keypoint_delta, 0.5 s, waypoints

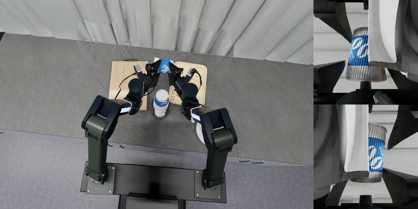R 71 748 451, -44 0 90, 0 -100 0, 60. L 21 747 455, 57 0 82, 0 100 -1, 84. Camera 1002, 1 94 33, 100 -1 0

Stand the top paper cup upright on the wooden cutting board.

R500500500501496501501505501 L500502501498502500498502502
